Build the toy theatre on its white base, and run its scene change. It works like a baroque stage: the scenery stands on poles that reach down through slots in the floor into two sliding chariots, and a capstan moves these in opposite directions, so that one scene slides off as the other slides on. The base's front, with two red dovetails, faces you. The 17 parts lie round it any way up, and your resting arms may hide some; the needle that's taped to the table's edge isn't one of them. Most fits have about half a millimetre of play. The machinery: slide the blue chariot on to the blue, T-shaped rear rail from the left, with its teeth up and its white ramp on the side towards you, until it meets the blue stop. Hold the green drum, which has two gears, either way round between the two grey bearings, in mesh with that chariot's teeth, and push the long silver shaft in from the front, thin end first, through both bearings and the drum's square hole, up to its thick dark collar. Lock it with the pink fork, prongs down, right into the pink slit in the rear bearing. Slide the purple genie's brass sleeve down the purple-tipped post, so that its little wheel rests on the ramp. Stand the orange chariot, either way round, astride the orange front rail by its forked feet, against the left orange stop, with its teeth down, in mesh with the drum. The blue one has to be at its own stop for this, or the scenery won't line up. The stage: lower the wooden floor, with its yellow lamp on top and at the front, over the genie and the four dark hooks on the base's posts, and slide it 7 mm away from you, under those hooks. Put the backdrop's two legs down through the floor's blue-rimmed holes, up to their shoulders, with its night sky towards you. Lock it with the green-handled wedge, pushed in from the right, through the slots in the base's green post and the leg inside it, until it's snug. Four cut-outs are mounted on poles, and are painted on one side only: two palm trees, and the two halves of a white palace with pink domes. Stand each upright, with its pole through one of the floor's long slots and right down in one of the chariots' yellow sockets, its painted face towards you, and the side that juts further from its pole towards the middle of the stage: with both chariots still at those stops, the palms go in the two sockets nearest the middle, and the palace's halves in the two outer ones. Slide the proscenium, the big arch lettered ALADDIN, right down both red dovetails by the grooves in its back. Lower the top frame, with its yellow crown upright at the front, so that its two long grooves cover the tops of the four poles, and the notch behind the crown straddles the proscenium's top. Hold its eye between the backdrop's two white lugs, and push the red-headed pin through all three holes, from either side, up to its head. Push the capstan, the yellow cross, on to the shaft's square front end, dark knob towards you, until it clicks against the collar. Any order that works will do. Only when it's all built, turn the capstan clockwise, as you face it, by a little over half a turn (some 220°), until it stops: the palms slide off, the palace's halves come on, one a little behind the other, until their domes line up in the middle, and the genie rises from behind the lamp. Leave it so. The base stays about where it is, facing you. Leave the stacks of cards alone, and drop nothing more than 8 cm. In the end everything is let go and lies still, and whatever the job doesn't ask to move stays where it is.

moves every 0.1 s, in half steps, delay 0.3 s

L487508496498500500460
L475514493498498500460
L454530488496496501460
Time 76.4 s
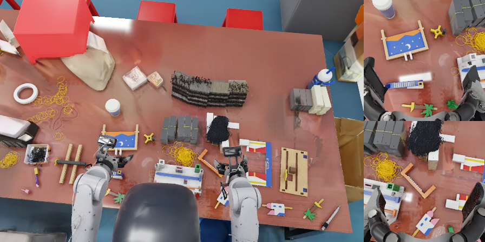C564 R551792349493560580600500509121e556787226 L433791356520560577597500475121e412782235

L443542483494496501460
L447542482494496501460
L450544484494496501473
L447548482494498501489
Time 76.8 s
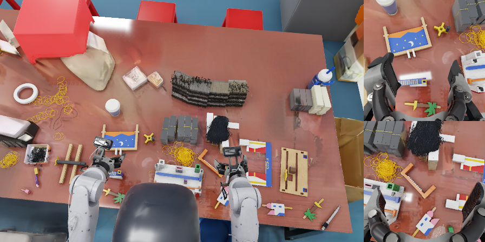C564 R551792349493560580600500509121e556787226 L429793355520561577597500476078e411782233

L443554481494496503500
L443556483494496503500
L445558483492496501500
L445556483494496501500
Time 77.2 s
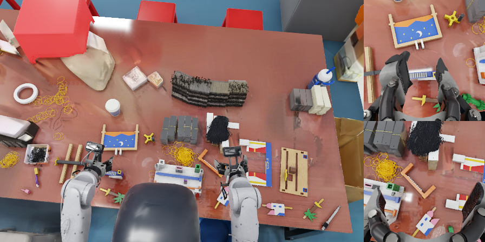C564 R551792349493560580600500509121e556787226 L419801352518563575597499477037e408780228

L449556482494496501500
L449562480494496501500
L452560484494498501500
L470538488
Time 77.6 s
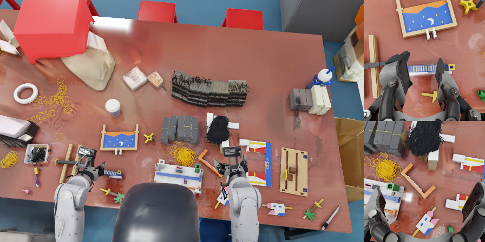C564 R551792349493560580600500509121e556787226 L407813349515566574598499480037e405779224

L475530491
L477532493498498500500
L472538487496496501500
L479530491
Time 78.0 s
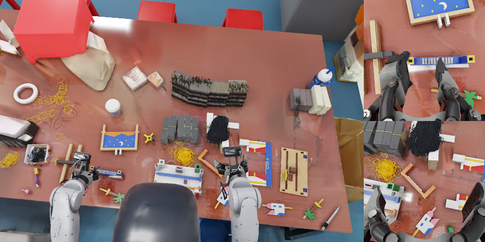C564 R551792349493560580600500509121e556787226 L400822347514568572598499481037e403778223

L481526492
L485520494496500501500
L487514496
L490510497
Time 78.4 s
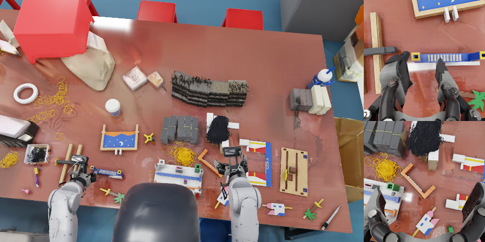C564 R551792349493560580600500509121e556787226 L396827345513568572598499483037e403777223

L492510499
L492512497
L490514497498498500500
L492510497
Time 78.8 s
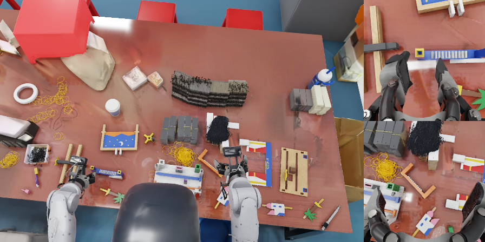C564 R551792349493560580600500509121e556787226 L394830344513570571598499483037e402777223

L494504499
hold
hold
hold
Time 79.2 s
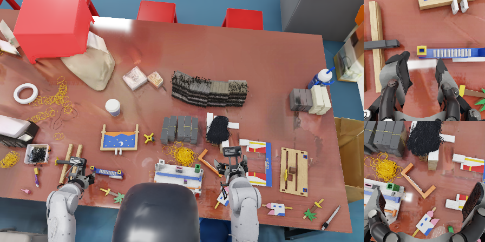C564 R551792349493560580600500509121e556787226 L393832344513570570599498483037e402777223

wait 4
L501506508
L502514514
L505524524
L506532530
L508530529
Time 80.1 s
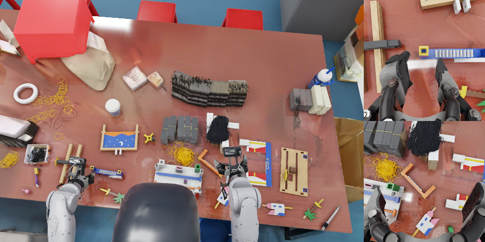C564 R551792349493560580600500509121e556787226 L392833345513570570599499484037e402777224

L507524525
L504514516
L503508508
L502504504
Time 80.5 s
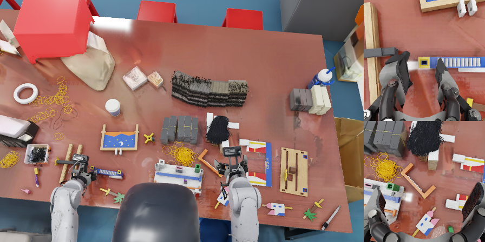C564 R551792349493560580600500509121e556787226 L392838349513570570599499484037e402779229

L502502504
L502502502500500500464
L502502500500500500464
L502500500500500500477
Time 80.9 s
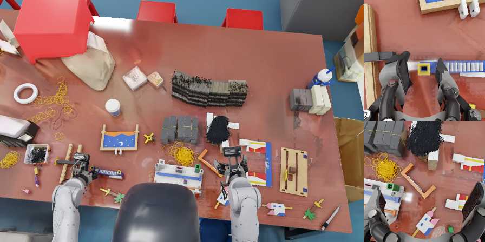C564 R551792349493560580600500509121e556787226 L393840351513570570599499484037e402779232

L502500500500500500484
L502500500500500500484
L502502500500500500484
L502488500
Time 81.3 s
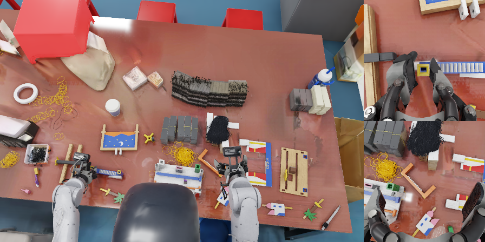C564 R551792349493560580600500509121e556787226 L393840352513570570599499484017e402779232

L502476500
L502456500
L500446500
L500464502
L498486502
hold
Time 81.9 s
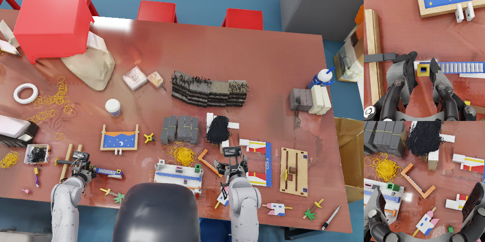C564 R551792349493560580600500509121e556787226 L393835352513571570599499484017e402779231

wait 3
L514496498
L528492500
L555488503
L571486503500498500490
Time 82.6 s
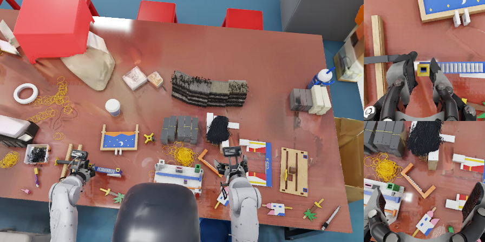C564 R551792349493560580600500509121e556787226 L393832352512570570599499484017e402779230

L565488502
L567492502
L569498501
L579498502
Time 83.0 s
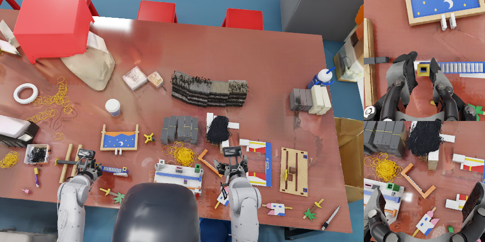C564 R551792349493560580600500509121e556787226 L403830352511570570599499485017e406780230

L573502503
L565504506502498500490
L557504507
L547502504
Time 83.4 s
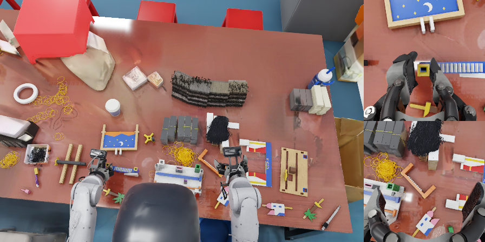C564 R551792349493560580600500509121e556787226 L415830352511571570599499485017e412781229

L535506504
L527510503
L523510503
L518508502
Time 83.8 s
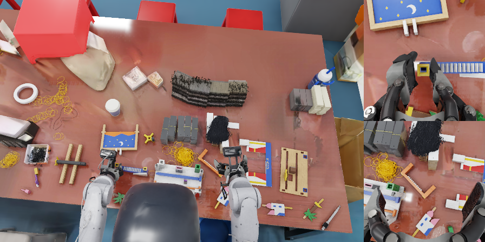C564 R551792349493560580600500509121e556787226 L425831352510570570599499487017e416782229

L516506502
L514506502
L510502503
L508504503
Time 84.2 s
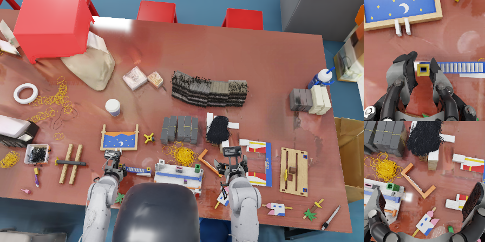C564 R551792349493560580600500509121e556787226 L429833353510570570599499486017e418782229

L506508503
L506506501
L504500503
L502498504
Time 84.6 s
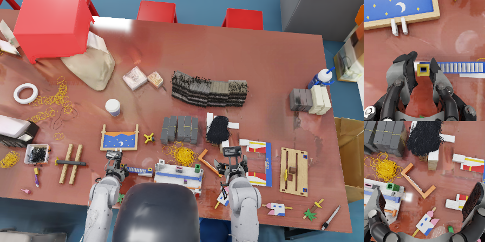C564 R551792349493560580600500509121e556787226 L430834353510570571599499486017e419782230

L502498504
hold
hold
hold
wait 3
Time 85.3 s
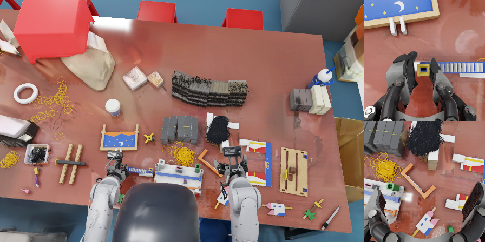C564 R551792349493560580600500509121e556787226 L431835353510570570599499486017e419782230

hold
L508500499
L514500498
L516500498
L512500498
L508500499
L504502499
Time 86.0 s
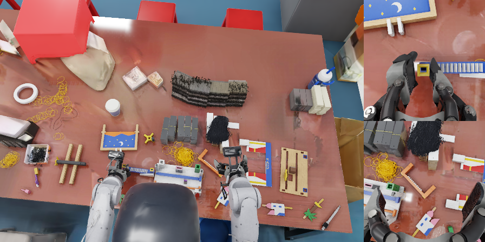C564 R551792349493560580600500509121e556787226 L432835353510570571599499486017e420782230

L504504498
L504506498
L508504497
L508504497
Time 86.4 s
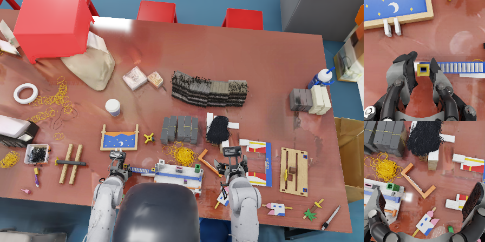C564 R551792349493560580600500509121e556787226 L434835353510570571599499486017e421782230

L512502497
L512502497
L516500496
L522500495
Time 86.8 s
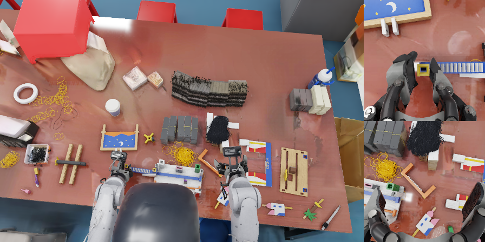C564 R551792349493560580600500509121e556787226 L435835353510570571599499487017e421782230

L524500495
L524502495
L508502497
hold
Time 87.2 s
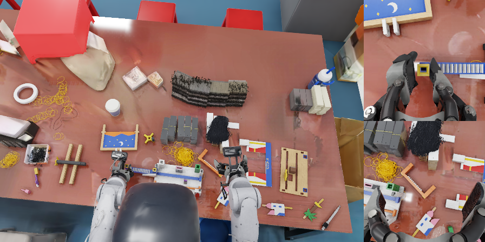C564 R551792349493560580600500509121e556787226 L436835353509570571599500487017e422782230

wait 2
L514500496
L528500495
L535500494
L535500494
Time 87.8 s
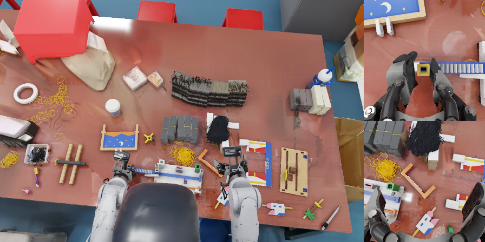C564 R551792349493560580600500509121e556787226 L438835352510570571599499487017e422782230

L533500494
L536500495500498498490
L538502495
L544500494
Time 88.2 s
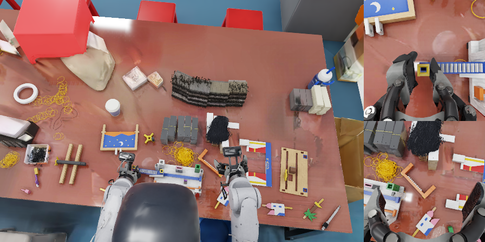C564 R551792349493560580600500509121e556787226 L444835351510570571599499486017e425782229

L534498496
L532500496
L520500497
L516500498
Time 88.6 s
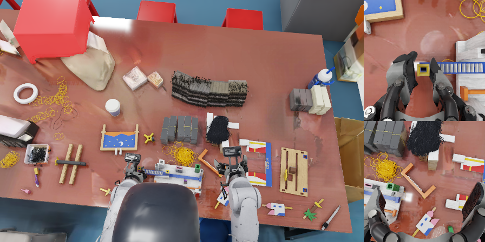C564 R551792349493560580600500509121e556787226 L451836350510570571599498487017e428782229

L516500500
L518500500e495502505
L514498500e491502505
L508498501
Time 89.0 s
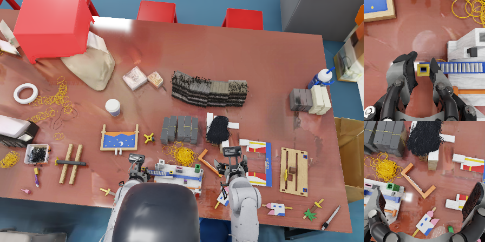C564 R551792349493560580600500509121e556787226 L456836350510570571599498487017e430782229

L508498499
L512498498
L514500498
L510500501
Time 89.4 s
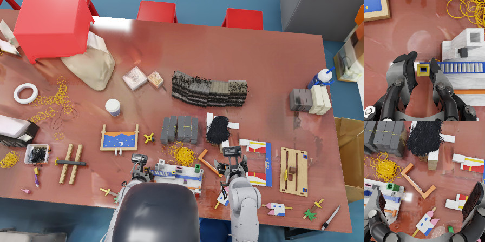C564 R551792349493560580600500509121e556787226 L458836349510570571599498487017e430782229

L508500501
L500498500
hold
hold
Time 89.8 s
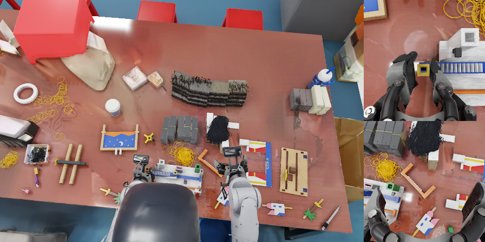C564 R551792349493560580600500509121e556787226 L460836349510570571599498487017e431782229

hold
hold
L500500502500500502514
L500500502500500502512
L498500500500500500510
L498500500
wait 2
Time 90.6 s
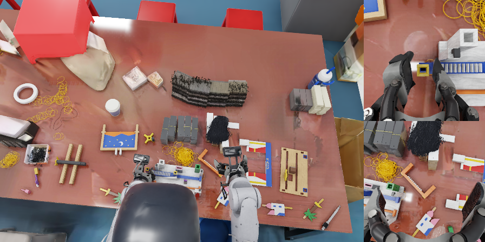C564 R551792349493560580600500509121e556787226 L460835349510570571599499487028e431782229

hold
L498498496
L497492490
L495480476
L496470466
L494468467496508502472
L492472469493514505472
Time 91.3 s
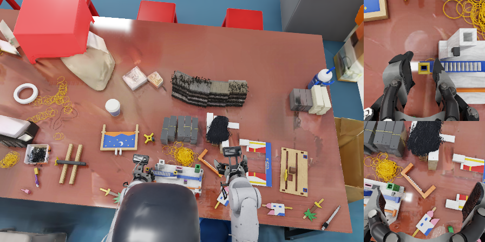C564 R551792349493560580600500509121e556787226 L460834348510570571599498487028e430782228

L488484483487520508484
L487496494483526510500
L481496506485530512500e456508548
L481498508485530512500e456506554
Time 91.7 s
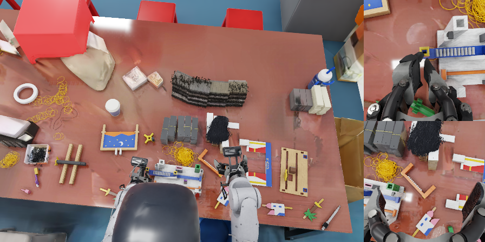C564 R551792349493560580600500509121e556787226 L459829341514574566598500480000e427781225

L481500508483530512500
L483504508481530510500
L483504510483530510500
L483504508483530512500
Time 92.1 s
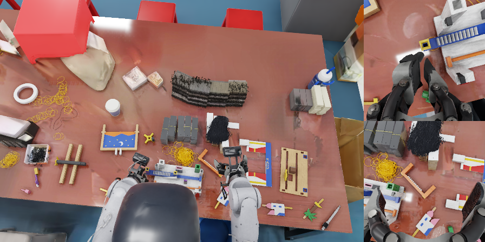C564 R551792349493560580600500509121e556787226 L456829340521583552591503459000e419782233

L483506506483530512500
L483506508483530510500
L485510506481528510500
L487510508483526510500e466482567
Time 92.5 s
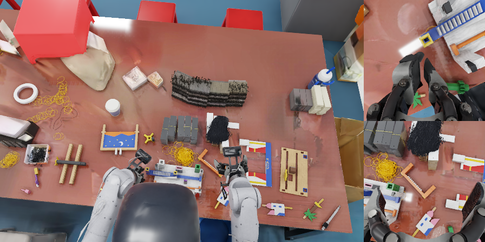C564 R551792349493560580600500509121e556787226 L454830340524590535579503439000e415782244

L495514509489518507500e462482551
L493516509495510507500
L501516504496506502500
L502514502498506502500
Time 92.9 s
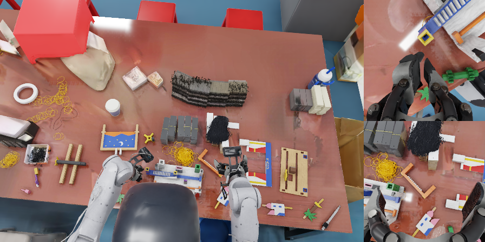C564 R551792349493560580600500509121e556787226 L452832341524595519566499424000e411780255

L502514502e474488517
L502514502e470486518
L498512502
L502506502
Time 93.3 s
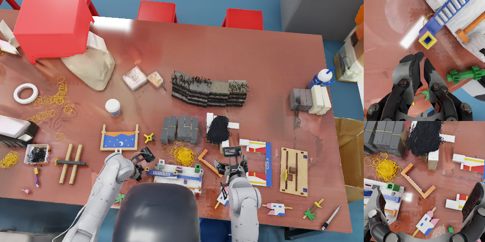C564 R551792349493560580600500509121e556787226 L452835342523596516562498421000e408779259

hold
hold
hold
hold
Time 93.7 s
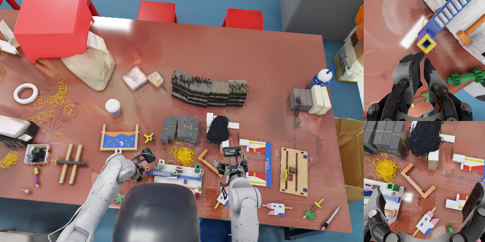C564 R551792349493560580600500509121e556787226 L452837342522596516561499421000e405777261

L510502501
L522500499
L538500495
L546500494e504496518
L551500492e503494522
L548500494
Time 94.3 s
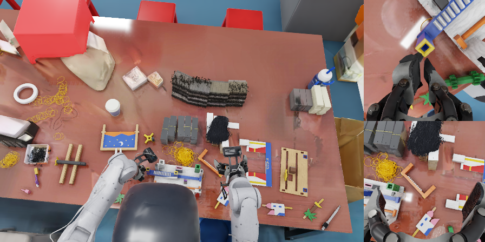C564 R551792349493560580600500509121e556787226 L454837342522596516562499421000e406778261

L550500494
L552500493
L549500492e515496520
L543500493e509492521
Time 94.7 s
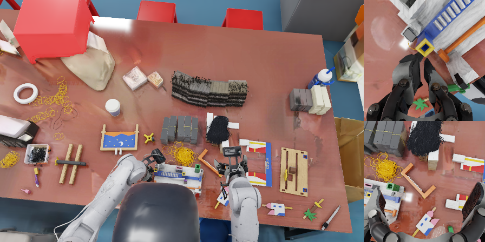C564 R551792349493560580600500509121e556787226 L465837341522596516562499421000e408777265

L528500496
L526500497
L524500497
L522500497e500492516
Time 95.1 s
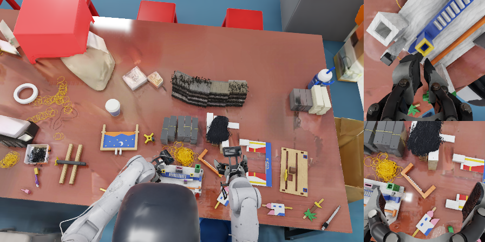C564 R551792349493560580600500509121e556787226 L473837339522596516562499421000e411777267

L516500498e494490519
L512502498
L510502499
L512500498
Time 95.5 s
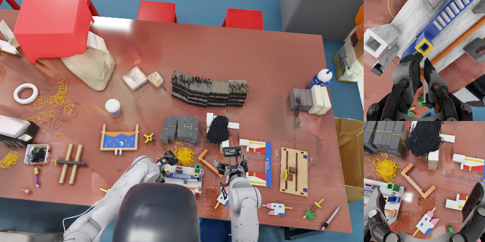C564 R551792349493560580600500509121e556787226 L478837339522596516562499421000e413776269

L512500498e496492515
L512500498e492490517
L506500499
L506500497
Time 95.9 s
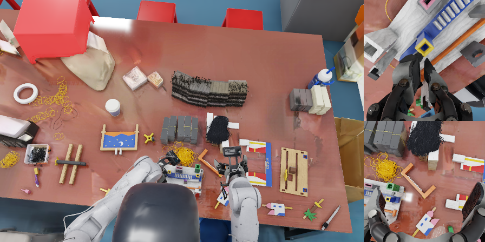C564 R551792349493560580600500509121e556787226 L480837339522596516562499421000e413775271

L506500497
L506500497
L506500497
L506500497
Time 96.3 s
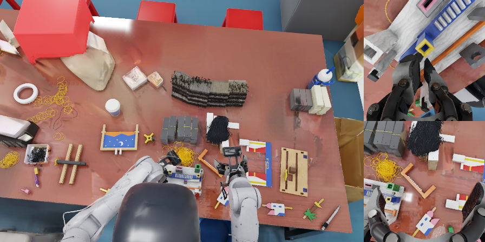C564 R551792349493560580600500509121e556787226 L481837339521596516562499421000e413774273

L506500497
L506500497
L505500495
L505500495
L506500497
L506500497
L506500497
L499496496
L494494497
L483474494
L473458491500498498500
L467444478507496491532e428488485
L463438464514494486532e405484468
L457454449520494483524
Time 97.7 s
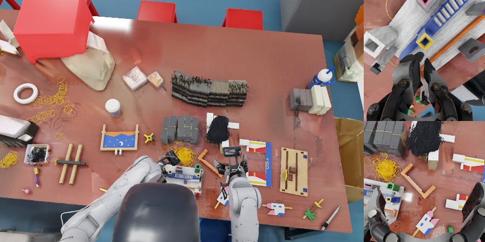C564 R551792349493560580600500509121e556787226 L479835338522596516561499421000e411774272

L460470439522494479506
L465488450514494486500
L465498450514494486500
L463500446522492479500
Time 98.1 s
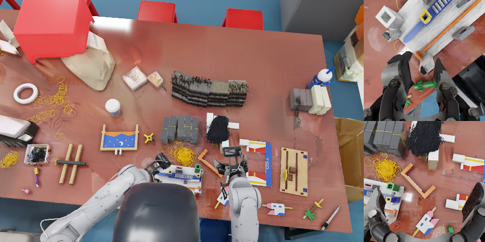C564 R551792349493560580600500509121e556787226 L473822331533590528565500424031e393772263

L465508450512494486500
L465518448513494488500
L465518450520492481500
L465526446510494487500
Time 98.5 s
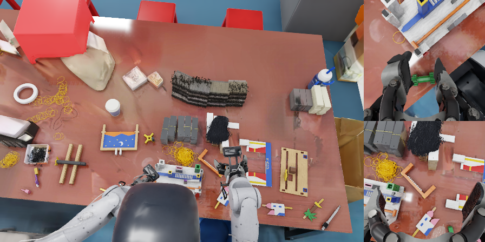C564 R551792349493560580600500509121e556787226 L467821322542581541569501427032e380767246

L467532450511494489500
L466536452518494484500
L463548444512494486500
L466548454509494491500
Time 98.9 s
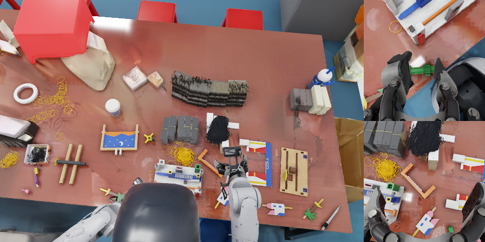C564 R551792349493560580600500509121e556787226 L461824314549570552572501431032e371759232

L475540465509496491500
L478540469507496493500
L483532474505498495500
L487526479503498496500
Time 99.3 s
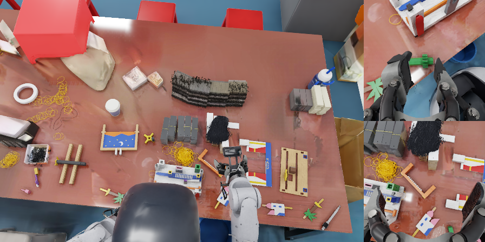C564 R551792349493560580600500509121e556787226 L456830306554557562575500434032e369754224

L490518487
L493516489502498498500
L495512491
L495516489502500498500
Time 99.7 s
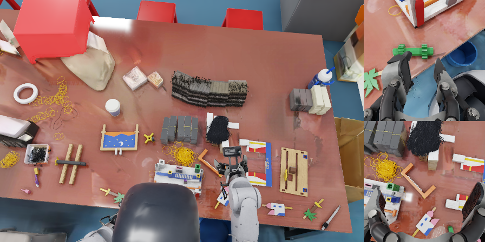C564 R551792349493560580600500509121e556787226 L453835302555552565576500435032e370754220

L495514491
L493516489502500500500
L495512491502498498500
L497510492
